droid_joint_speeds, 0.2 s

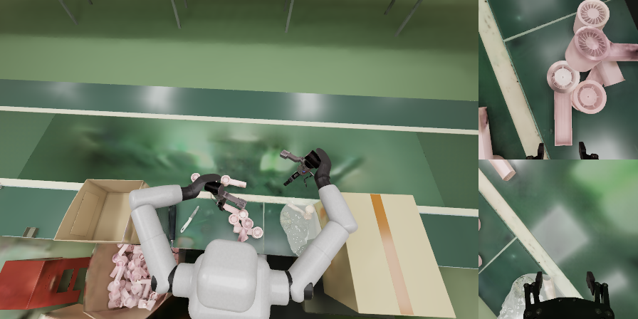R joints 90 43 -105 -55 38 48 73, 505 -305 136, -7 28 -96, 73 -64 -24, 71. L joints -97 32 121 -99 -37 32 -49, 360 69 81, -8 -17 -98, -93 37 1, 57. Camera 72 -28 1256, 44 2 -90, 5 -100 0

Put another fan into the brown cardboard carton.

[0.00, 0.00, 0.00, 0.00, 0.00, 0.00, 0.00, 0.00, 0.01, -0.09, 0.00, -0.04, 0.00, 0.12, 0.02, 0.19]
